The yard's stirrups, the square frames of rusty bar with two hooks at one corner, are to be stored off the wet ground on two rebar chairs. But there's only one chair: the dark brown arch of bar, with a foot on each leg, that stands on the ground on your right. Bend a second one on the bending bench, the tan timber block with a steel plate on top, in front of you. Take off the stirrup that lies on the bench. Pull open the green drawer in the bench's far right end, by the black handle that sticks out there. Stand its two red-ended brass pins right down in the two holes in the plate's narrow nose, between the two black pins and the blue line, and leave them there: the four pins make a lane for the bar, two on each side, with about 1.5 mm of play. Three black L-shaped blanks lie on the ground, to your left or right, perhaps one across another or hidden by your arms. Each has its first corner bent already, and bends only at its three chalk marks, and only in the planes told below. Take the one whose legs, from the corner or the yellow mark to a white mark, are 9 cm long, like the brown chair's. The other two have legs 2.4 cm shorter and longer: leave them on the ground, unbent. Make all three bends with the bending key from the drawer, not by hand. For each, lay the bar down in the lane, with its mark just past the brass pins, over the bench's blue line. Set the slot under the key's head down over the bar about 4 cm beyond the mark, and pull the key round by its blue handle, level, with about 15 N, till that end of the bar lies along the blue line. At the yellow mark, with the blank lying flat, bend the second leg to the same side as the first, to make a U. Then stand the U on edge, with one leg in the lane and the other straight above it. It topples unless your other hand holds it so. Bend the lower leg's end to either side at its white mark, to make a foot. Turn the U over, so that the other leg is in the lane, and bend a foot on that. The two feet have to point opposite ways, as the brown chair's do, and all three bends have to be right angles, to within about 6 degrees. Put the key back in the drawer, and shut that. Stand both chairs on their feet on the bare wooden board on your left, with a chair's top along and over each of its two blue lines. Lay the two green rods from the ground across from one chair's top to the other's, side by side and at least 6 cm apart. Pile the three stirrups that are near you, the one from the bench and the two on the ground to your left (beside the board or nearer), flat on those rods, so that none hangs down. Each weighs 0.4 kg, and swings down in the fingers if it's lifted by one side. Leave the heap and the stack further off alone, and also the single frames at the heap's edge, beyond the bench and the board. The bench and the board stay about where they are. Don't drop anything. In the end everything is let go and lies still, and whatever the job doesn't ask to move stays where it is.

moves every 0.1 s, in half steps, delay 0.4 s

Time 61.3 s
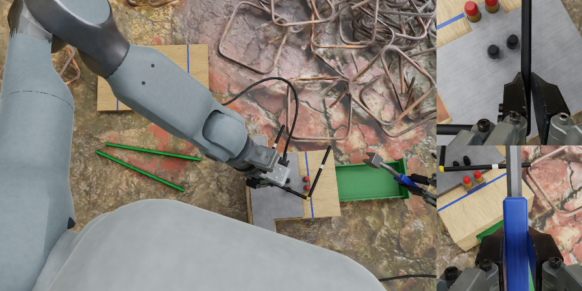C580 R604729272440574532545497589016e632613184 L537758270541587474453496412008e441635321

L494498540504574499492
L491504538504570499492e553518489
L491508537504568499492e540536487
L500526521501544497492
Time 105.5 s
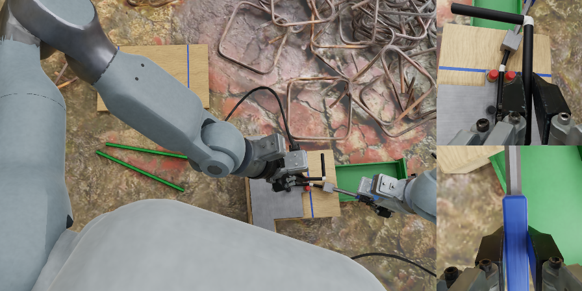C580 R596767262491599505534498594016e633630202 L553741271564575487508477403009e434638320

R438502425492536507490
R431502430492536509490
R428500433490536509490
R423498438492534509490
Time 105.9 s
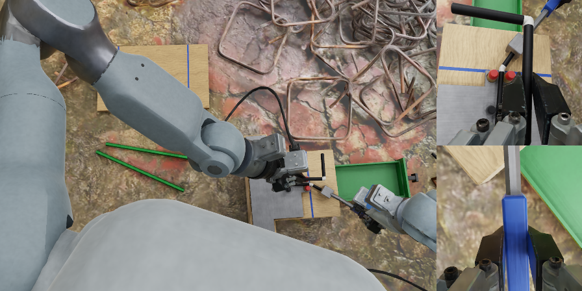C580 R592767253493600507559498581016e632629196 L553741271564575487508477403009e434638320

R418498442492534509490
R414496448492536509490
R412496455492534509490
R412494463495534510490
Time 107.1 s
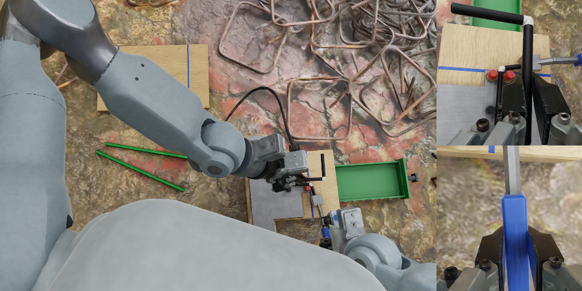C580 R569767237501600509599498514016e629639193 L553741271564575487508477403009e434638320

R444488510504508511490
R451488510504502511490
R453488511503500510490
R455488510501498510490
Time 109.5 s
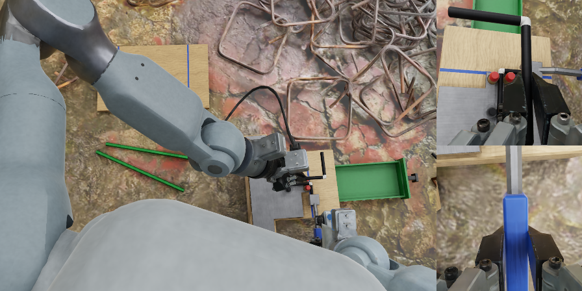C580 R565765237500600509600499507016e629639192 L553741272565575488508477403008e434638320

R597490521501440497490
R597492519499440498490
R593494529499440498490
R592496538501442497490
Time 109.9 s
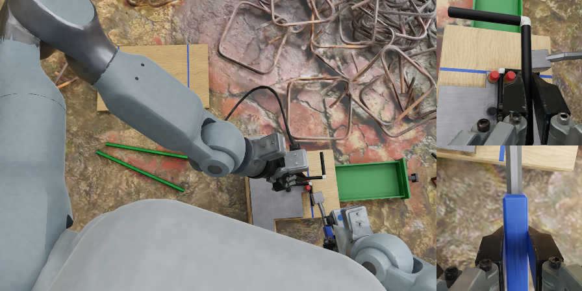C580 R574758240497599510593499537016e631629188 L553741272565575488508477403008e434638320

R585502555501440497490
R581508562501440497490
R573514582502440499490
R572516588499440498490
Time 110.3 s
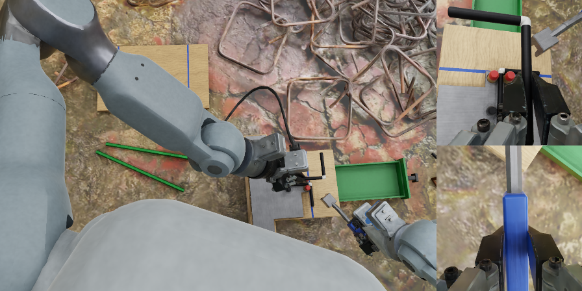C580 R591757245493599508567499574016e632622186 L553741272565575488508477403008e434638320

R562526589503446501490
R554536583503452503490
R539556563501464508490
R525568557500474513490e484564562
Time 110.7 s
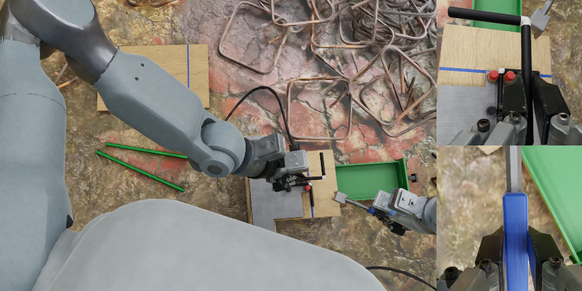C580 R604760259490599503526500597016e632626194 L553741272565575488508477403008e434638320

R517570541500482513490e481564550
R512566532500490513490
R509546522501494508490
R509528516501496504490
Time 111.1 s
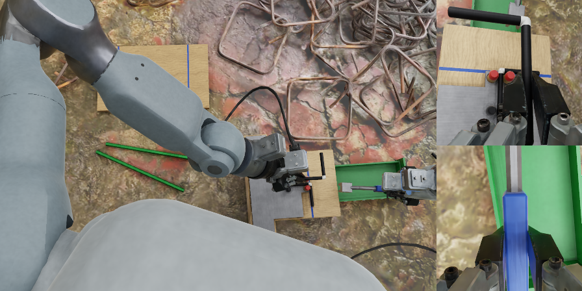C580 R610770273482598501497499600016e631635207 L553741272565575488508477403008e434638320

R507512508
R501504504
hold
hold
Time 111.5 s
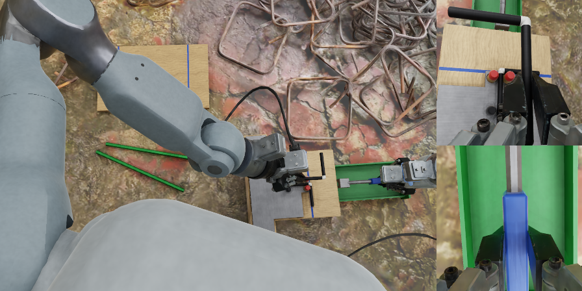C580 R611780277476597500491498600016e628643215 L553741272565575488508477403008e434638320

hold
R501514502 L500484500
R503532503501502502490 L500468500
R503534501 L502442506
R504526499 L502426508501504497492
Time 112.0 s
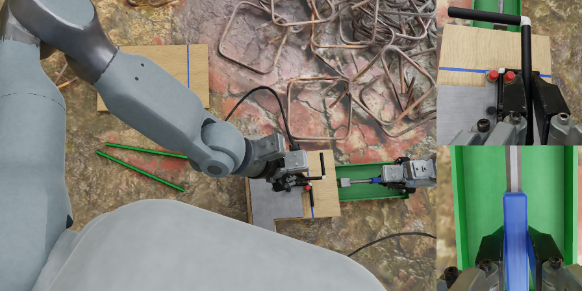C580 R611781278476597500490498600016e627645216 L553741272565575488508477403008e434637320

R503514501 L480436521502512493492
R500508500 L459450534501518489492e421448490
L429474552501520491492e403450479
L421480555503524491492
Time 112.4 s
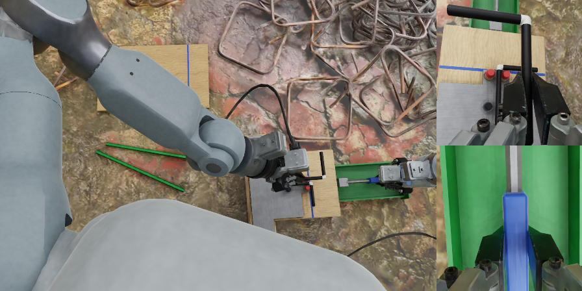C580 R612786278475597500491498600016e626648218 L552735271563576487508477403008e431634320

L415488563503526491492
L414490566503526491492
L411496569508526493492
L410498567510528493492e443476468
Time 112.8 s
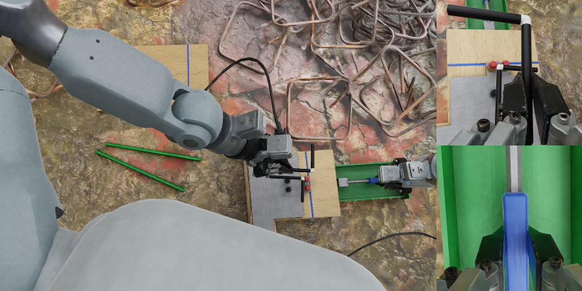C580 R612787278475597500491498600016e626649218 L541726276565572476492476403008e417624318

L404500567513532494492e450482470
L399504570516534497492
L398506569522538497492
L396510567527540498492
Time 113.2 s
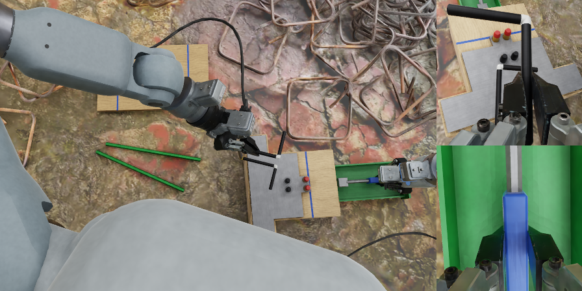C580 R612787278475597500491498600016e626649218 L519725286562569462467479408008e402615312

L400514562531538498492e467490475
L407516557535538497492e466496473
L421516549534538495492
L426516545536536495492
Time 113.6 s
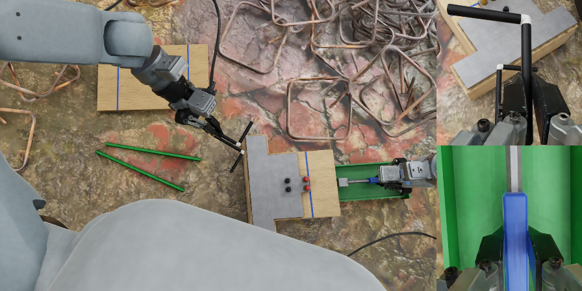C580 R612787278475597500491498600016e626649218 L497727296552573455442492419008e395612307

L434518542536534495492
L438518535536532495492
L445518530538532494492e457508457
L445518530538530494492
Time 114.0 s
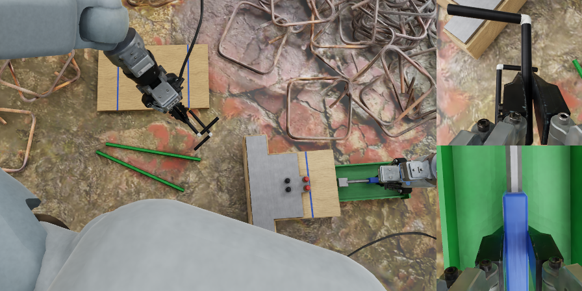C580 R612787278475597500491498600016e626649218 L478733305541583462422511439008e389610302

L450520529537528497492
L452522528538524500492
L454526525537518505492
L455528525538512507492
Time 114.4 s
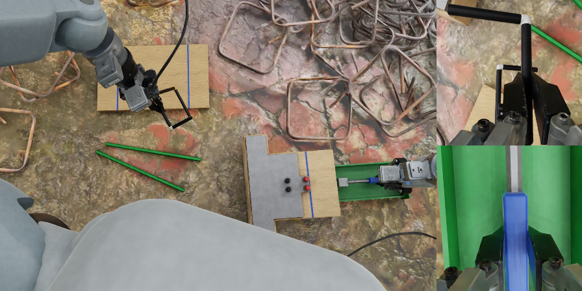C580 R612787278475597500491498600016e626649218 L464739312536590476411527464008e381611294

L457528524537508509492
L459528522535504510492
L463528522535502512492
L462530520534500514492
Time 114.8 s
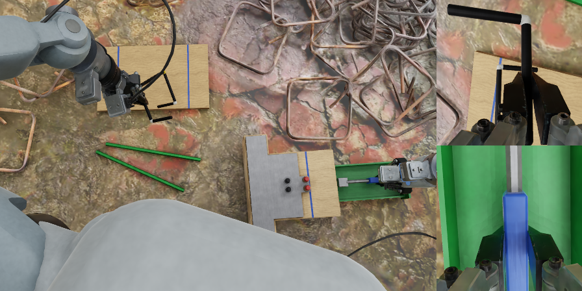C580 R612787278475597500491498600016e626649218 L453745318531595498406530485008e374612286

L466530517532496515492
L466530519532492515492
L470530518532490515492
L470532518531490517492
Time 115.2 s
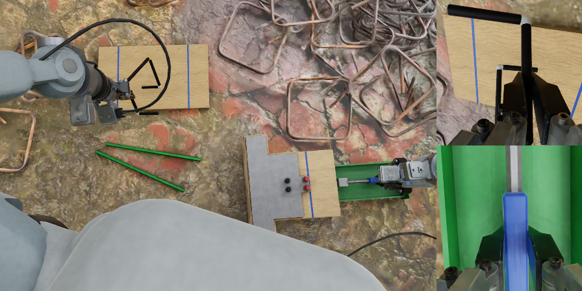C580 R612787278475597500491498600016e626649218 L443752324522595523403524493008e372614281

L469532516529490518492
L471530520528490516492e536552539
L469532522530488515492e533564529
L470532524530488515492
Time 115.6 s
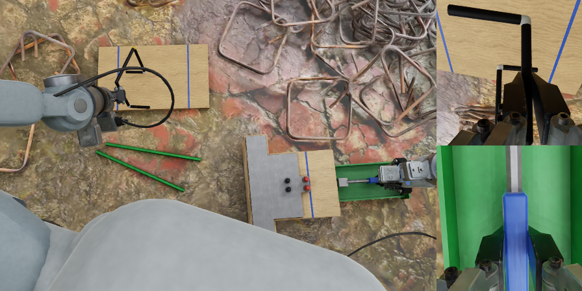C580 R612787278475597500491498600016e626649218 L437757329510589544402516490008e374618285

L472530524528490516492
L470528524528488516492
L470530518522488510492e480598425
L476532512517490507492e492576442
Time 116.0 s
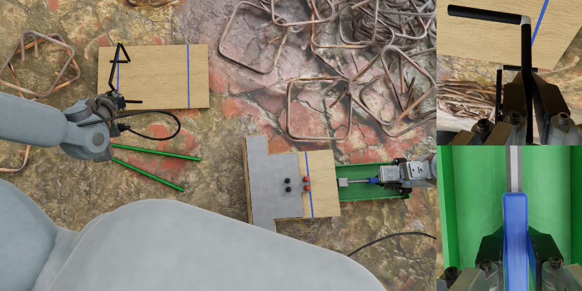C580 R612787278475597500491498600016e626649218 L429765333493576564402506483008e381631291

L483526514513492506492
L490524514509494503492
L492516515507498502492
L493512511
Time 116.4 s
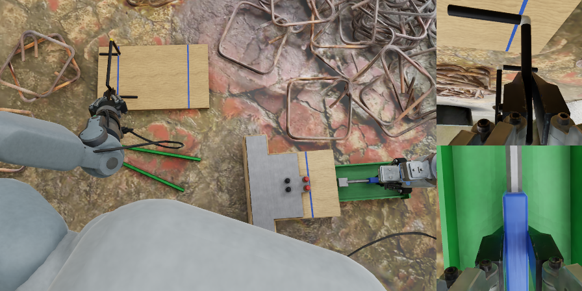C580 R612787278475597500491498600016e626649218 L425770336484566574402501478008e381646285

L499504511e496512480
L502496512e494508483
L501496508
L501494510
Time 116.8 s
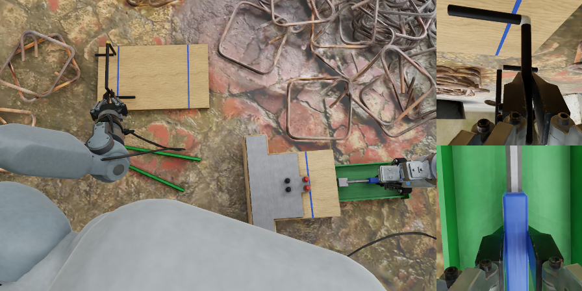C580 R612787278475597500491498600016e626649218 L423775337480562576403499475008e382654280

L501494510
L501494510
L501496508
L500496506
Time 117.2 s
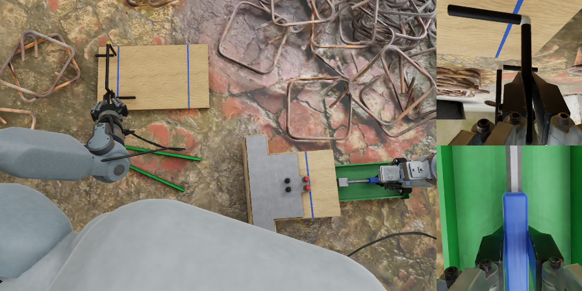C580 R612787278475597500491498600016e626649218 L423776337480562576403500475008e382655278

L501496504
L501498504
hold
hold
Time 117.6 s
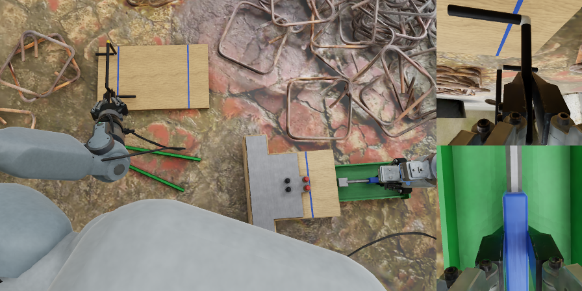C580 R612787278475597500491498600016e626649218 L423775338480561577403500475008e382655278

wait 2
R498502501500500500514 L501512497498498501492
R500502500500500500514 L501524497494498500492
R500502500498500501513 L501526497
R500500500498500501505 L498518501e497522472
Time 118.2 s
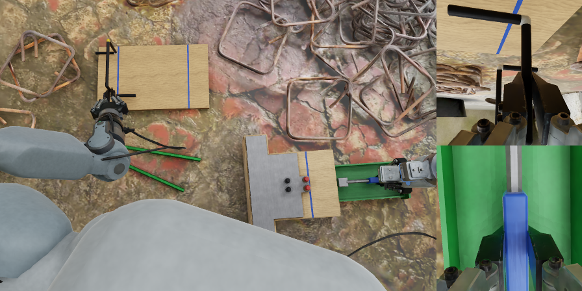C580 R612787278475597500491498600016e626649219 L423775338480561577403500475008e382656278

L499514498e495524464
L496514493
R500480500 L497510497
R500462500 L501506497
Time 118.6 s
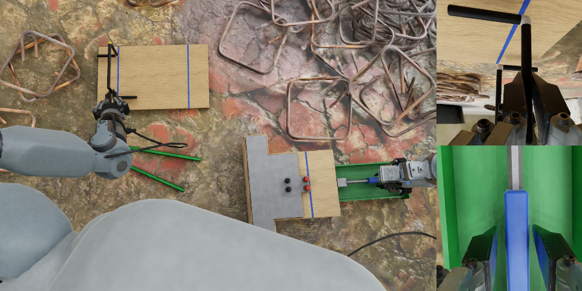C580 R612788278475597499491498600029e626649219 L424779339480563575403499475008e383658277

R516438505501500497477 L501504496e496514474
R524422509501500497477 L501504496e494514468
R569442513502500493484 L498504494
R605472514503500491500 L499502496
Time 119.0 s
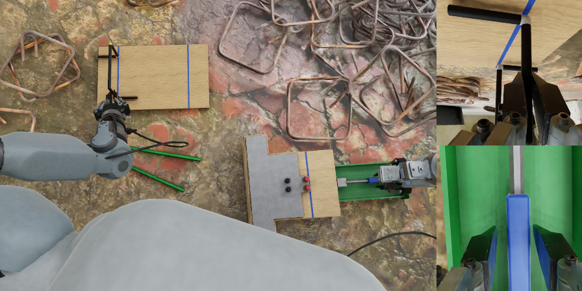C580 R612785277475597499491499600029e627646217 L424780338480563575403499474008e382660273

R633494510502502487500
R642500509502502487500 Le495512470
R600528512501502491500e483536526 Le493514466
R564552509500502494500e475552533 L497502497
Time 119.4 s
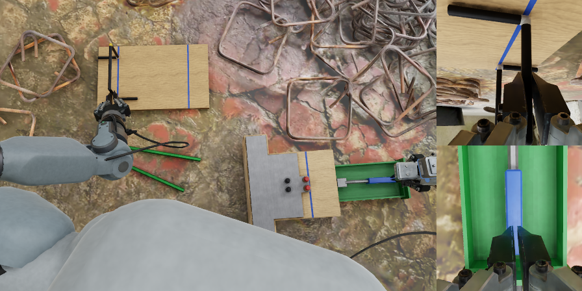C580 R623774279478598499490498599004e629641215 L424781338480563575403499475008e381662270

R515562500
R498554494
R480532492 Le498512473
R466514492 Le497514470
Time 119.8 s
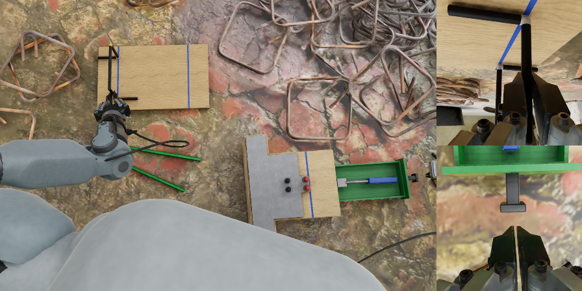C580 R642779281484599501489498599003e627645218 L424781338480563575403499474008e381663267

R437502493 L499502496
R411500491
R386502491
R382502492 Le499512477
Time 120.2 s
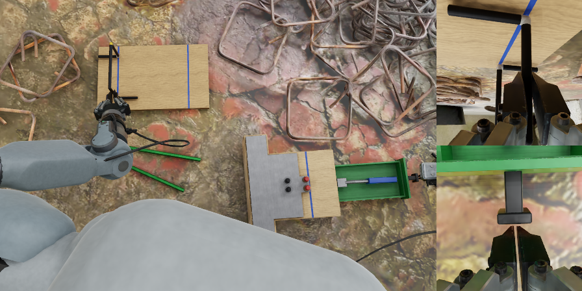C580 R640786280485599500491498600003e625650221 L424781338480563575403499474008e381663265

R386500491 Le500512473
R388500490e498512480 L497502497
R388500490e494518483
R385500489
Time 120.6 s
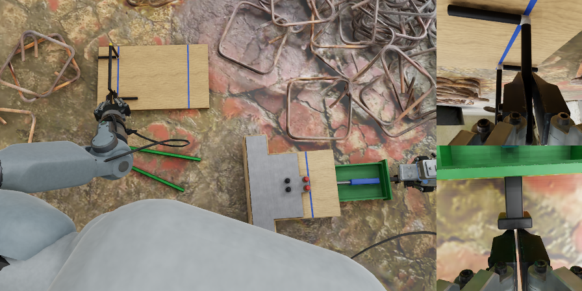C580 R625786279486599501491498600003e626649217 L424781338480563575403499475008e380664264

R405500493
R422500494 Le501510479
R453500496 Le501512477
R465500496
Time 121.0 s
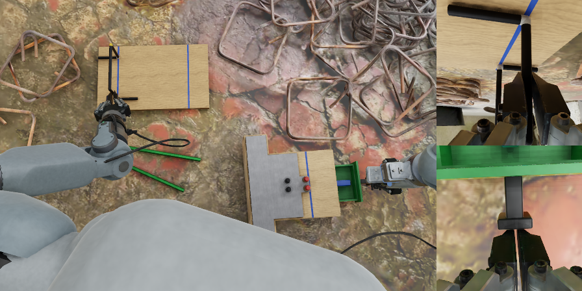C580 R603786277486599500491498600003e626650214 L424781338480563575403499474008e380665260

R478500497
R482500497
R489502497
R491502499 Le502508487
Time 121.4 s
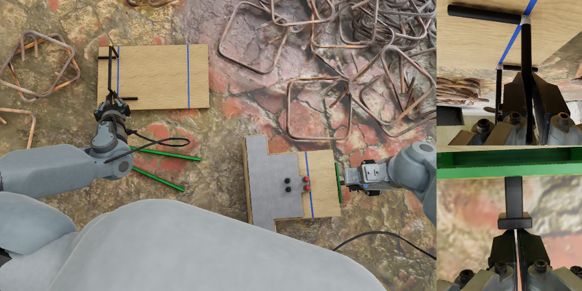C580 R593786277485599500491498600003e625652214 L424781338480563575403499474008e380666258

R493502498 Le503508489
R493502498
R493502498
R493502498
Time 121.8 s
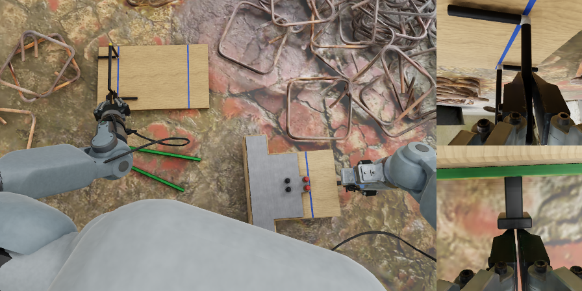C580 R591786277485599500491498600003e625652214 L424781338480563575403499475008e380666258

R495502497
R495500497
R495500497
R495500497
R502484499 L502500499500500500522
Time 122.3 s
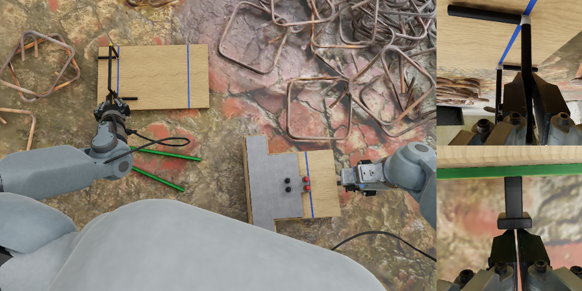C580 R591786277485599500491498600003e625652214 L424781338480563575403499474008e380667257

R508470499 L502500499500500500522
R523448505501512502540 L500500500500498500519
R539436511501524504540 L499502498500498500506
R554442512502540508537
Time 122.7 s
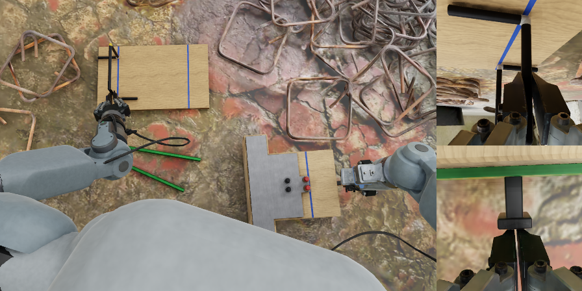C580 R591786276485599500490499600003e625651213 L424781338480563575403499475010e380667257

R558454511503552510518 Le501506485
R561466506505558509507 L502488487e493500479
R561470501505560509500 L507476470
R563470499505562509500 L515462455
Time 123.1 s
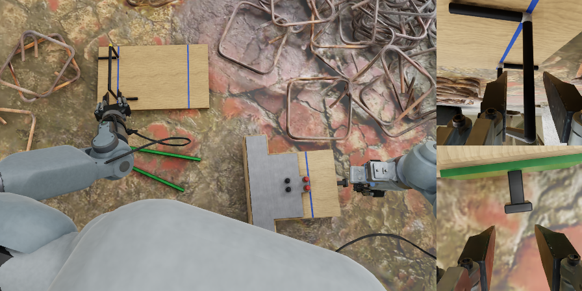C580 R594777276481598501502499600037e628647209 L424781338479563575403499474029e380667256

R561470501507562508500 L519452448
R561470501509562508500e502470441 L517464455
R560470497511562507500e501468443 L515476470
R560472497512562505500 L506488487e496500480
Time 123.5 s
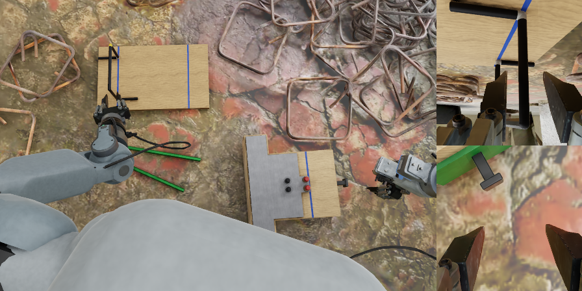C580 R603770277475596514542498591049e630640199 L424777335478563575404499473029e379666254

R559474496511560503500 L503496495e498504480
R556476497512560505500
R556476497514560504500
R558478496513560500500 L504498501
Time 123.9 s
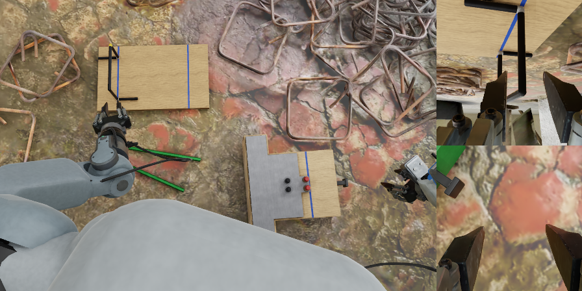C580 R615763277479592534582497557049e630633188 L426771327479563575403499474029e376663252

R558478496513558500500 L504500501
R554478499515558500500
R558480498514560498500 Le501504483
R554484497514560498500 Le500506481
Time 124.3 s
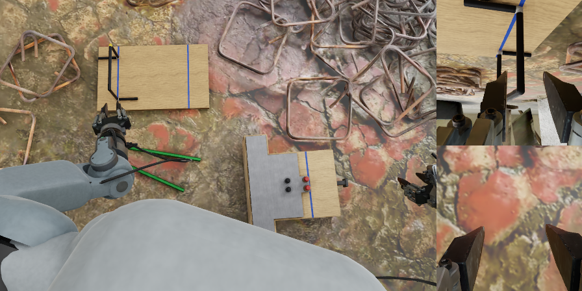C580 R624760277492588547598497521049e630627183 L426771327479563575404499473029e376663250

R556484499513560496500
R555486501513558494500
R552486504514558491500
R552486504511558490500e489556497
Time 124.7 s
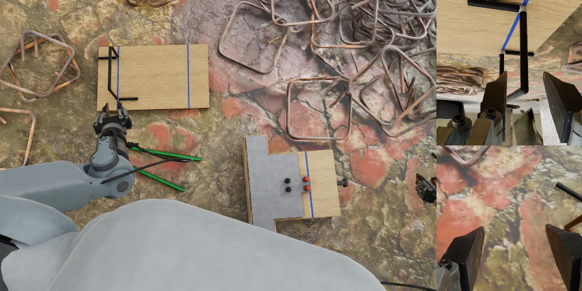C580 R636756276519582555596498471049e630626181 L427771327479563575404499474029e376664249

R547488504510554491500e485564500
R544486505510546491500
R539488504508536491500 Le501504483
R532488507504524494500 Le501504483
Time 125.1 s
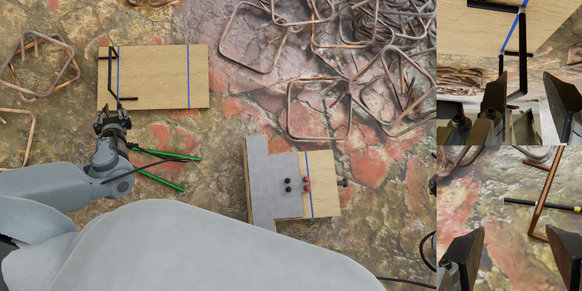C580 R646755275546575547574497433049e629632181 L427771327479563575404499474029e376664248

R526488508503516495500
R521490506503508497500
R513492506
R514492504
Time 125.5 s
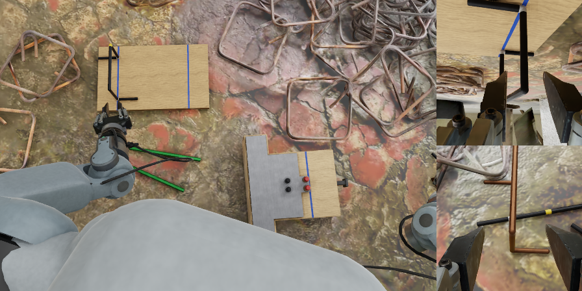C580 R651754275560571536554497416049e626641182 L427771327479563575404499474029e376665247

R515492501
R515492501
R513492502
R509494501
